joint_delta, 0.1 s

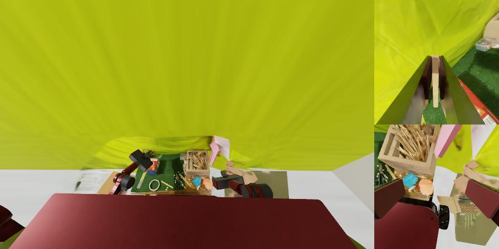R joints 86 -94 -95 -113 -1 78 -7, 369 -228 214, 52 9 -85, 18 -98 0, 92. L joints -74 -90 108 -104 -3 22 36, 558 300 199, 85 -33 -41, -49 -77 -42, 9. Torso joints 348. Base. Camera 91 -1 965, 73 1 -68, 2 -100 1

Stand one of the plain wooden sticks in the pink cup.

L507484480507496463495496 B500500500
